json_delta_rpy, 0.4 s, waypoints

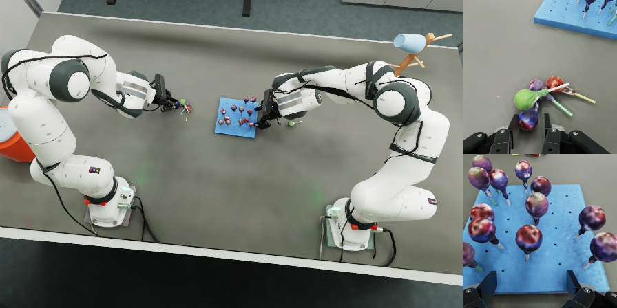R 432 -82 21, 5 67 -74, 100 -7 1, 84. L 467 318 23, 18 -62 -76, -96 -28 1, 34. Camera -200 -5 1206, 34 2 -94, 9 -100 2

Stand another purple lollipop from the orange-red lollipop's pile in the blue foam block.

{"right": {"position": {"x": -2.8, "y": -3.0, "z": -18.9}, "rotation": {"roll": -0.4, "pitch": 0.6, "yaw": 0.5}, "grip": 0.95}, "left": {"position": {"x": 9.2, "y": -7.5, "z": -9.1}, "rotation": {"roll": 0.2, "pitch": -0.5, "yaw": 0.0}, "grip": 0.39}}
